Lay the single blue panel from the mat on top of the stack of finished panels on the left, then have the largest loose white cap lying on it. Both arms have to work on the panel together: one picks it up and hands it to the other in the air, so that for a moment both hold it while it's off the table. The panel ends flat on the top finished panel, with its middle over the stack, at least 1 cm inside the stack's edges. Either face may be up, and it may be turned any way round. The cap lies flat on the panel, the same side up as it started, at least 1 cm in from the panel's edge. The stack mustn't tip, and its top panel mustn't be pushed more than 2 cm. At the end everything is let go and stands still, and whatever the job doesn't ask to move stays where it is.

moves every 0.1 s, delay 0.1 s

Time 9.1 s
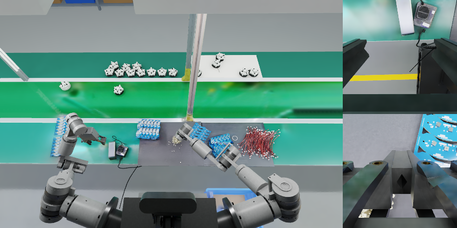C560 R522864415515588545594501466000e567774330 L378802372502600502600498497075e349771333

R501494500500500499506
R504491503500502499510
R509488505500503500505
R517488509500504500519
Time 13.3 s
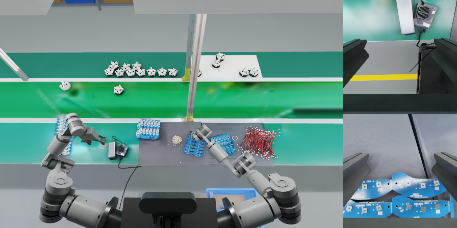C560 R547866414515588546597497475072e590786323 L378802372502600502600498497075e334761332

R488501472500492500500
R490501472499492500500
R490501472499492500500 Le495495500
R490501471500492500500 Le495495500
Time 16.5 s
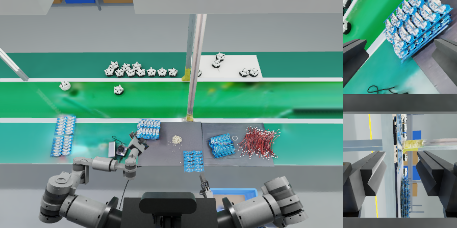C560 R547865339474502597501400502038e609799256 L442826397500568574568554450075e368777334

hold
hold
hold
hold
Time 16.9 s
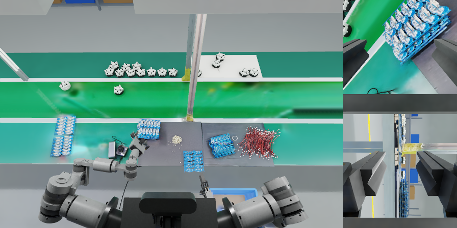C560 R547865339474502596499400502038e608799256 L443826397500568574568554450075e368777333

R496500502500500500493
R493500504500500500493
R492500508500500501494
R493500511e493499495
R495500512e494498493
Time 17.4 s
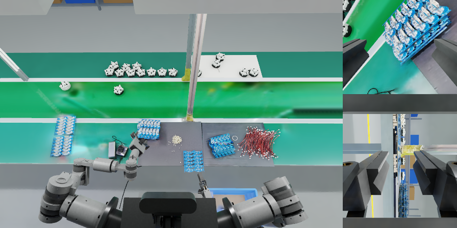C560 R544864343473501596500400501030e606799257 L443826397500568574568554450075e368777333

R496500511
R497500509
R498500507 Le501505494
R500500503500500500469e498498494 Le501505494
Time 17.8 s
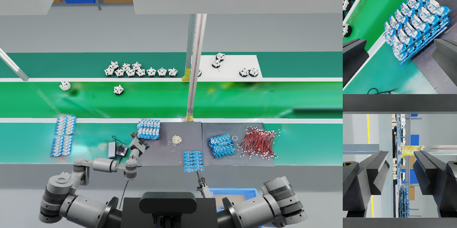C560 R543865346473501596500400502030e604799256 L443826397501567574568554450075e368778332

R500500500500500499469e498498492
R500501499500500499482
R500500500500500500492
R500500500500500500492
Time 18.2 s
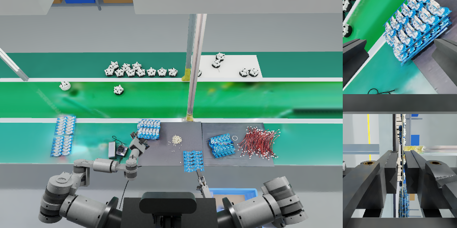C560 R543865347473502596499400502008e603799255 L443826397501567574568554450075e368778331

R500500500500500500492
R499497500500498500492
R499494500500497500492
R499489502500494500492 L501501498502502501500
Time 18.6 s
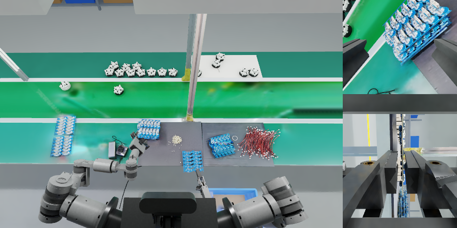C560 R541864347471502596500400502008e607798255 L443826397501567574568554450075e368779331

R497485503500491500492e534495491 L502502497504504502500
R492480508500489500492e538494494 L504504495508508504493
R487476512500487500492 L505505494511511505493
R481474520500486500492 L507508490514514507490
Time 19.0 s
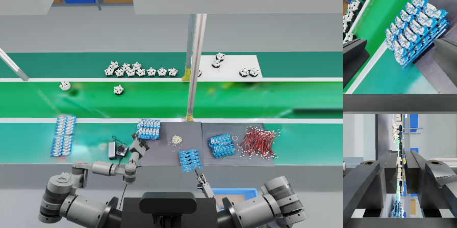C560 R537855350456502590501400502008e621797256 L445827395506559581559563450069e365779329

R475474525500486500492 L509508489517516508495e484504485
R470476529501485500492 L509509488517517509491e484503487
R467480532501485500492 L509510487518517509494
R464485534501486500492e503502543 L510509488518518508491
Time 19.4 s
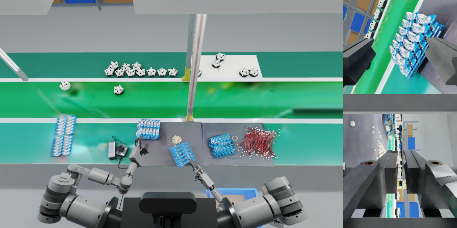C560 R525845362437501578500400502008e631796269 L449831390521537591539582458057e359780325

R463489535501486500492e497502549 L510509488518518509495
R462491536501486499492 L509508488518517509490
R461494537501486499492 L511508487518518509494
R461494537501486500492 L510509487518518509491
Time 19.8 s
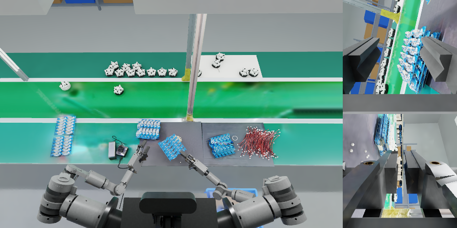C560 R508842376422501562500400502008e629796292 L454835385543516589517595475046e357779324

R461493537502486500492 L510508487517517508495
R466494531502488500492e470492545 L509506490515515507493
R471494526502490500492e467497524 L508505492513512506500
R480497516502493499492 L506503494509508504500
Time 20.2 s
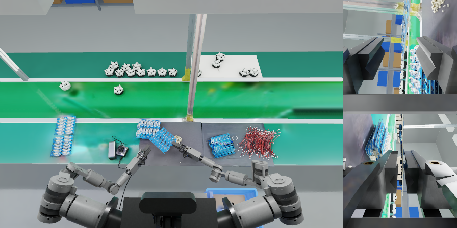C560 R495841390412501547500400502008e620792312 L457838380561502580503600496038e358779326

R486497510502495499492 L504502495505506502500
R493498506 L502501498502503501500
R498499501
hold
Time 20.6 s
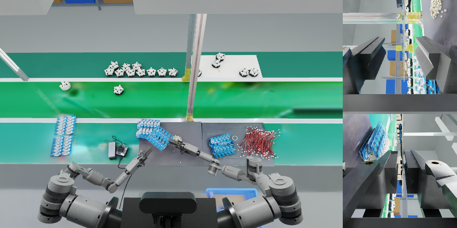C560 R492840394410501544499400500008e614792316 L458839379565499576501600500038e359779327

hold
L503500504
L506500508
L509499512500500500493
L511499515500499500493
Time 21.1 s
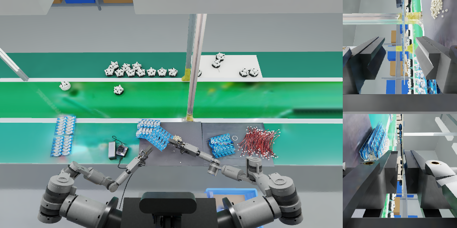C560 R492840394410501544499400500008e614792316 L461839382565500576500600500036e361779328

L511500514500499500493
L510500512
L508500509
L506499507
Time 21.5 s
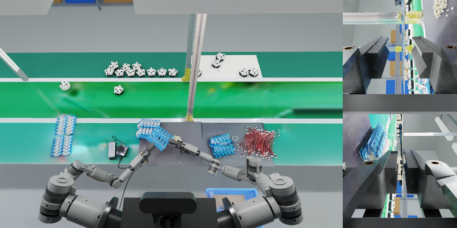C560 R492840394410501544499400500008e614792316 L465839387564500577500600500029e364779329

L503499503500500500471
L501500501500500500471
L500501500500500500484
L500500500500500500493
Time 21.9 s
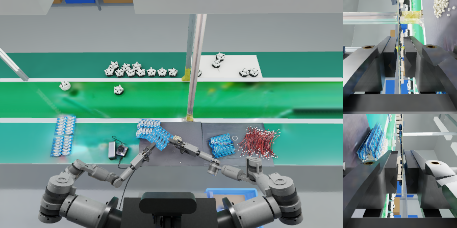C560 R492839394410500544500400501008e614792316 L465839388564500577500600500008e365779330

L500499500500500500493
L500499500500500500493
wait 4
R500500500500500500522
R500500500500500500522
R500500500500500500519
R500499500500500501505
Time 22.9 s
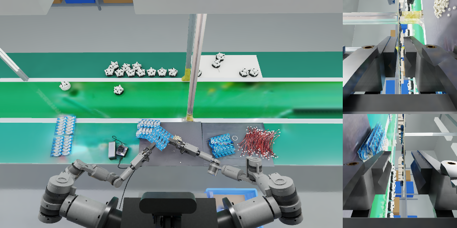C560 R492840394410501544499400500028e614792316 L465839388564500577500600500008e365779330

hold
hold
hold
R504500498500502500500
R509500496500504500500
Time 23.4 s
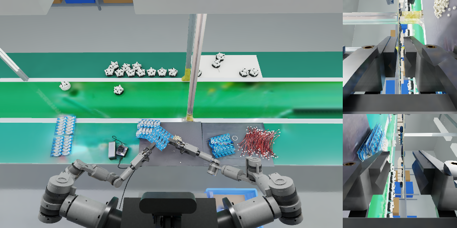C560 R491839393410500544500400500028e615793314 L466839388564500577500600500008e365779330

R518500493499507500505 L496502504500497500493
R525501490499510500505 L493503508500494500493
R536501487499512500506e520512447 L486506514500489500493
R544500485499514500505e521510440 L480509519500484500493
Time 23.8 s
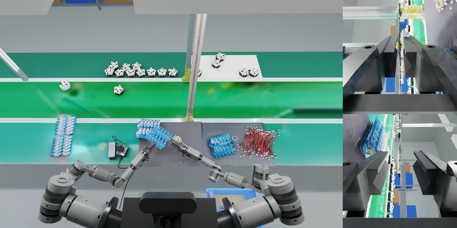C560 R501838389417500556500400500032e622796299 L462840392557500582500600500008e368781327

R550499484500515500505 L477511521500480500493
R553498484499515501500 L476512522500479499493
R555498484499514501500 L482513518500479499493
R556498484499514500500 L487514514500479500493
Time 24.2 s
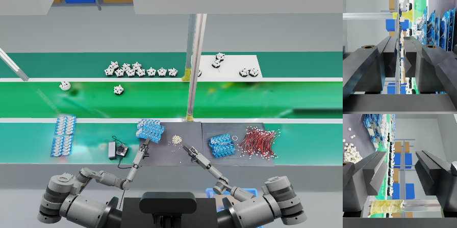C560 R523837382431500573500400500035e629797274 L452845402528499596500600501008e379788318

R556498484499515500500 L495514508499484500493
R556497484499515501500 L500512503499488499493
R556496484499515500500e512487461 L501509501500494499493
R555496484499515500500e512486465 L502507499500498500493
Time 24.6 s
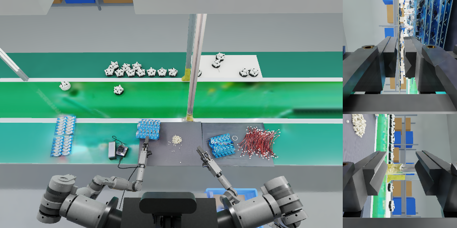C560 R547835376450500586499400500035e633793254 L451850404510500599501600500008e394792310

R548497486499513502500 L500505500
R543498487500511500500 L500504500
R530499491500507500500
R519499494500505500500
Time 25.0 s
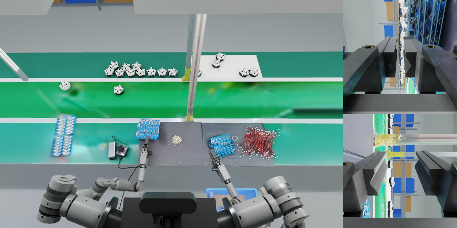C560 R565834370463501593499400501035e636789243 L450851405509500600501600500008e397792308

R509499497 L500500500500500500521
R502501499 L500500500500500500521
L500500500500500500517
hold
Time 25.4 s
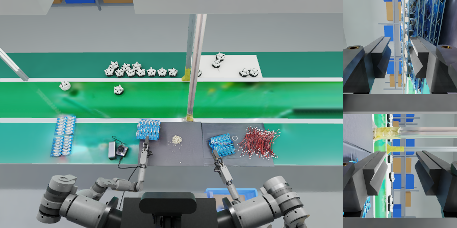C560 R568833370466500594499400500035e636788241 L450851405509500600501600500027e397792308

hold
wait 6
L500500496
L500500492
L500500484
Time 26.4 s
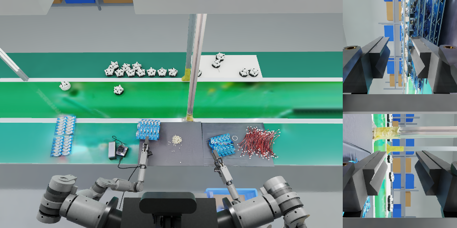C560 R568833370466500594500400500035e636788241 L450851403509500600501600500027e396793308

L500499478499500499500
L509497474493499496500
L518495473489498494500
L528492474484496491500
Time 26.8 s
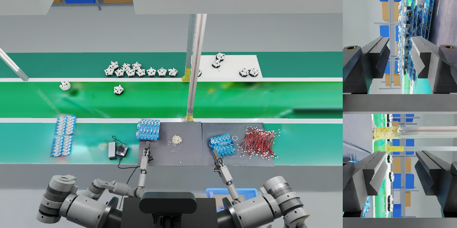C560 R568833370466500594500400500035e636788241 L455850392508508599506599491027e393793307

L538490474479495489500
L542491475477494487500
L543493476477494486500
L544498478477495486500
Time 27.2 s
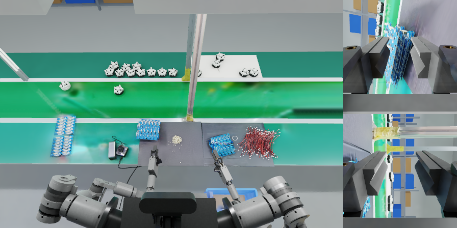C560 R568833370466500594500400500035e636788241 L472847380505540591524588460027e396792308

L544503479476495487500
L544506480476494487500e530492508
L544508481477494487500e530490512
L544508483477495487500
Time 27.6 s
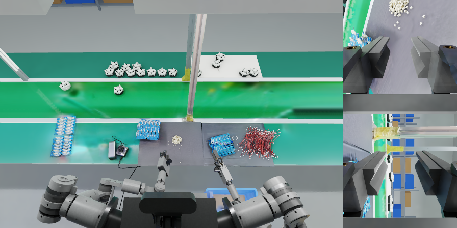C560 R568833370466500594500400500035e636788241 L490850371508569572543562435027e408790309

L545508482476495487500
L541509482476495487500
L537510483477495486500e513486521
L527510488479495488500e502487527
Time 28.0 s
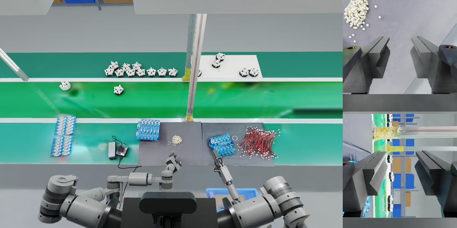C560 R568833370466500594500400500035e636788241 L509854362520588543558524423027e416786313

L516509495481496490500
L508507498486497492500
L502506500491498495500
L500503500496499498500e493495513
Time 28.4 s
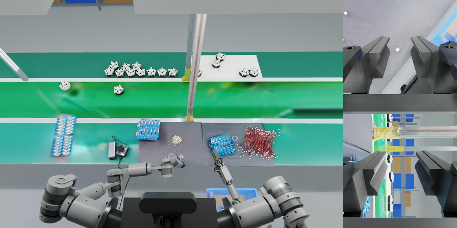C560 R568833370466500594500400500035e636788241 L513858361529593524563500422027e415783320

Le496495512
hold
hold
hold
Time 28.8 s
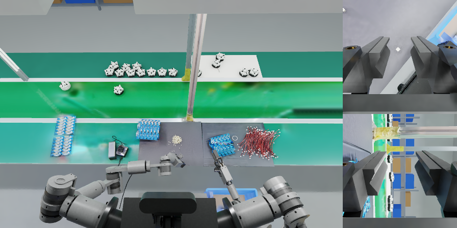C560 R568833370466500594500400500035e636788241 L513858361529593524564500423027e415782322

L500501501500495500500
L500502501500491500500
L500503502500486500500
L499505502500480500500e513495499
L500505502500478500496e516492502
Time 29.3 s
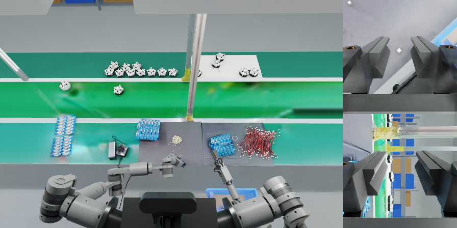C560 R568833370466500594500400500035e636788241 L512859362524593529580499440027e419782319

L499505504501478501500
L500504503501480500494
L501504501500482500500e519490499
L500506500500488500500e513489507
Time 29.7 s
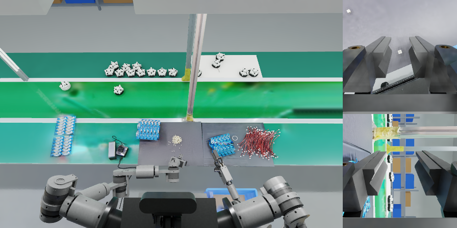C560 R568833370466500594500400500035e636788241 L512862363513593535595499469021e426779318

L500505502501495500500
L500505501
L500504501
Le501494510
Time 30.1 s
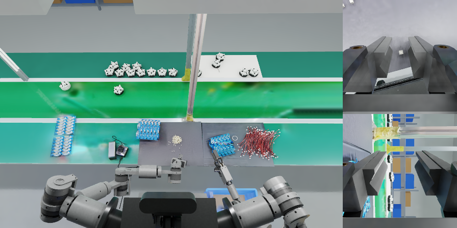C560 R568833370466500594500400500035e636788241 L512864364511593536596499474021e428777319

Le500494510
hold
hold
hold
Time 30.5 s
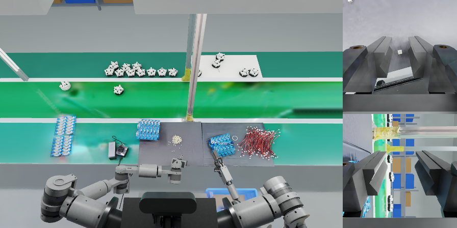C560 R568833370466500594500400500035e636788241 L512864364511592537596499473021e428776321

hold
hold
L500502499500500500495
L500505499500500500495
L500503500500500500481
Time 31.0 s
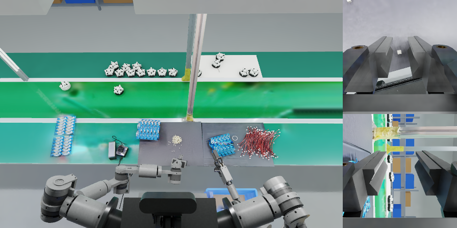C560 R568833370466500594500400500035e636788241 L512865364511592536596499473016e428776321

L499501500500500500484e500496506
L500500500500500500495e500496506
hold
hold
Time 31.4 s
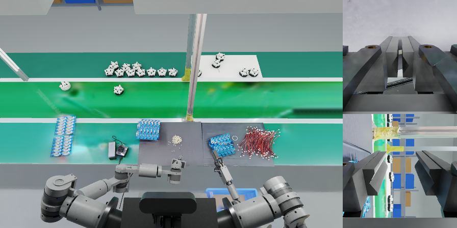C560 R568833370466500594500400500035e636788241 L512865363511592536596499473004e428775322

hold
L500497500
L500494500
L496487503
L492481507500501500496e490490522
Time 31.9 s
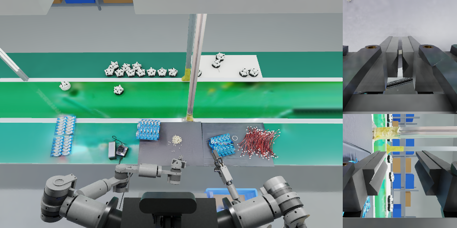C560 R568833370466500594500400500035e636788241 L512862363511593536596499473004e426774325

L484476516e482487531
L477472525500502501496
L470470531
L465469535
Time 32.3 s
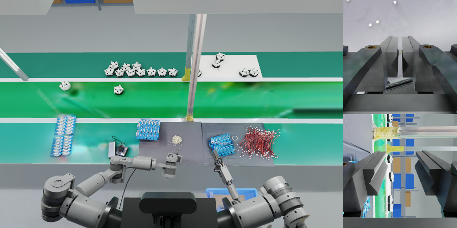C560 R568833370466500594500400500035e636788241 L503851372511593536596500470004e417770336

L462474538500501500496
L461479538
L459486539
L458492541500501500496
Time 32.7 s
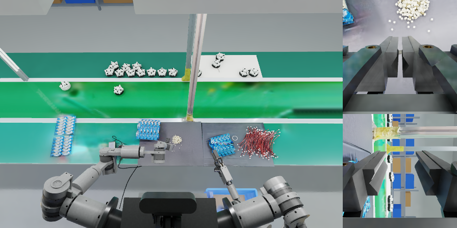C560 R568833370466500594500400500035e636788241 L486841389512593536595500469004e402766345

L457497542
L457499542
L459500540500501500496
L460501538
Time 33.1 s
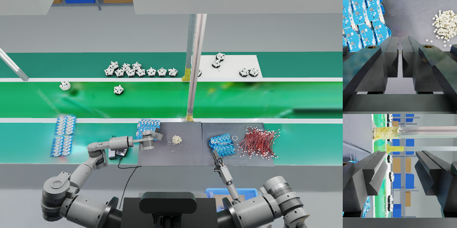C560 R568833370466500594500400500035e636788241 L468841407513593535594500466004e387763350

L465503534
L469504530500501500496
L475505524
L481505518
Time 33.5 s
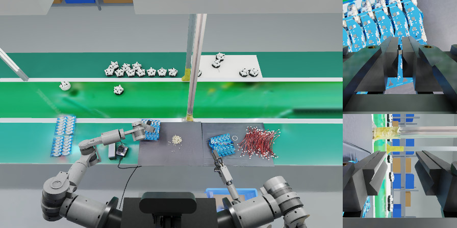C560 R568833370466500594500400500035e635788241 L455842420513593535594500465004e379760352

L488504512
L493502507
L497500503
hold
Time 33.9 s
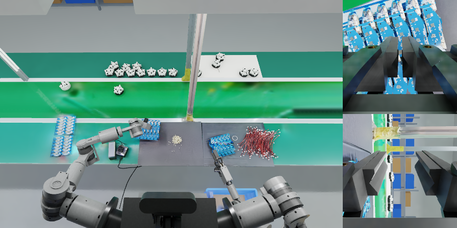C560 R568833370466500594500400500035e635788241 L451844423513593535594500465004e376759352

hold
hold
L498504502
L497507504
L495510506
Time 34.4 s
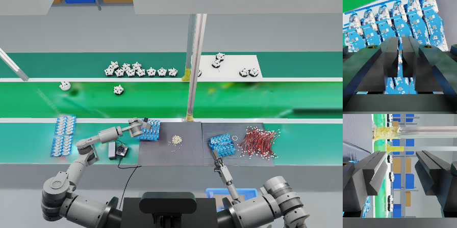C560 R568833370466500594500400500035e635788241 L451844425513593535594500466004e376759352

L494512506
L496510504
L499507501
L500505500
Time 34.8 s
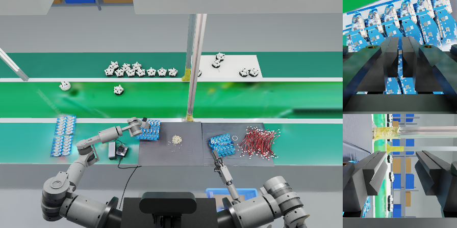C560 R568833370466500594500400500035e635788241 L449848427513593535594499466004e376760352

L500504500
L500502500500501500514
L500500500500501500513
L500500500500500500511
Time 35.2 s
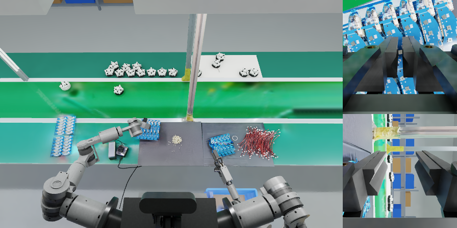C560 R568833370466500594500400500035e635788241 L449849427514593535594499465014e377760352

hold
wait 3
L500497500
L501494500
L500489498500500500506
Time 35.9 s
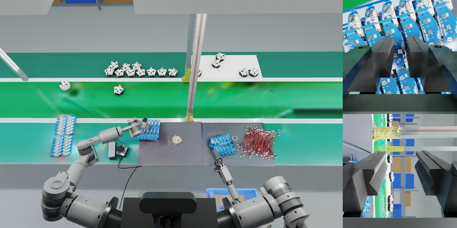C560 R568833370466500594500400500035e635788241 L449849426514593535594500465015e376760352

L498485495500500500506
L495482490500500500514
L494479485500500500511
L493480483500500500517
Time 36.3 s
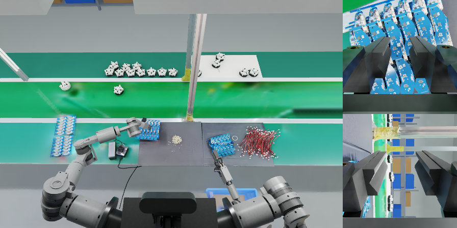C560 R568833370466500594500400500035e635788241 L448841422514593535593500465029e372758352

L492482482500500500512
L493488487500500500512
L496492492500500500506
L498496496
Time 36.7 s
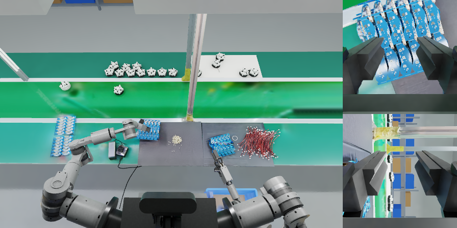C560 R568833370466500594500400500035e635788241 L446835416514593535593499465043e367758351

hold
hold
hold
hold
